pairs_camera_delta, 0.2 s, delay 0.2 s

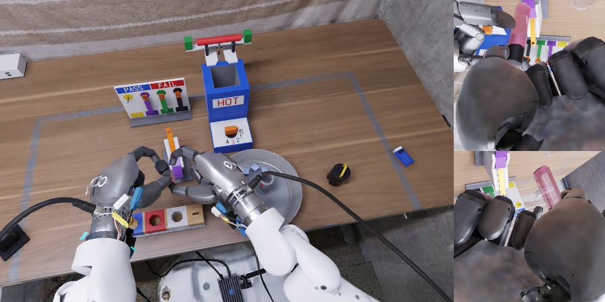R -122 51 643, -92 11 38, -7 90 -42, 37, tips -14 -144 236, -10 -186 235, 4 -143 136, 26 -145 127, 36 -153 115. L -136 35 609, 43 1 90, -68 -65 33, 22, tips -46 155 222, -46 185 224, -16 144 127, 5 147 123, 21 152 116. Camera 763, 0 -46 -89

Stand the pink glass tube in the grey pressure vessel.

R: position x=-17 y=+3 z=+7 rotation rx=-0.1 ry=+0.0 rz=+0.0 grip=-1 thumb thumb_x=+0 thumb_y=-1 thumb_z=+0 index index_x=+0 index_y=+1 index_z=+0 | L: rotation rx=+0.1 ry=+0.0 rz=+0.0 grip=-14 index index_x=+0 index_y=+0 index_z=+0 ring ring_x=+0 ring_y=+0 ring_z=+0
